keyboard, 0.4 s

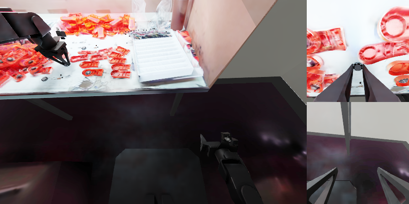R 285 520 105, 7 55 83, 99 -14 1, 99. L -439 340 424, 0 100 -1, 100 0 -8, 23. Base. Camera 353, -1 87 50, 100 1 0

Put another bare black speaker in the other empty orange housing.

L> d33 r26 s4 q5 j1 x13
